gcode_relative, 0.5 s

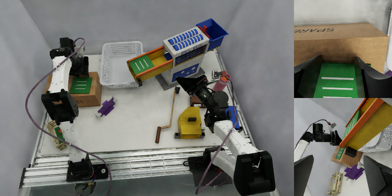R 324 -175 283, 85 50 17, 38 -35 -85, 83. L 508 344 145, 45 -3 -89, -7 -100 0, 54. Camera -141 10 932, 51 -3 -86, -7 -100 -1

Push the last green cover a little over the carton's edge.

T1 G91 G1 X0.0 Y0.0 Z0.0 A0.0 B0.0 C0.0 S83.6
T2 G91 G1 X-23.3 Y1.7 Z0.6 A0.4 B3.5 C1.7 S54.6
